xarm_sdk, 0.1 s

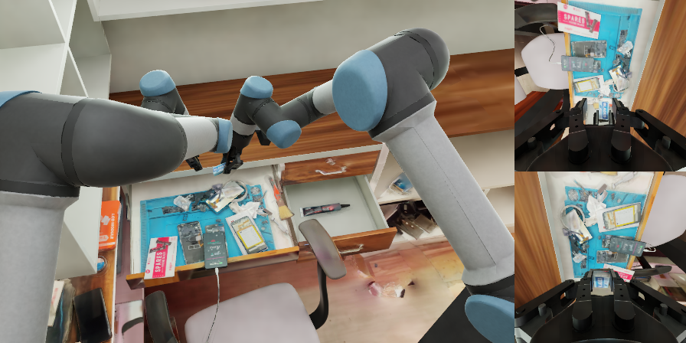R 683 -14 471, 5 34 -94, -99 14 0, 25. L 685 75 532, -3 -21 -98, 99 -13 0, 42. Camera -119 229 1431, 59 -25 -77, -39 -92 0
right.set_servo_cartesian([683.3, -13.5, 470.6, -179.9, 19.8, -98.0])
right.set_gripper_position(245)
left.set_servo_cartesian([684.7, 74.6, 532.3, -180.0, 12.3, 82.3])
left.set_gripper_position(419)

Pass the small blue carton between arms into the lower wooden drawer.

right.set_servo_cartesian([695.9, -82.1, 412.3, -179.6, 19.2, -98.9])
right.set_gripper_position(2)
left.set_servo_cartesian([684.6, 74.7, 532.3, -179.9, 12.3, 82.3])
left.set_gripper_position(420)
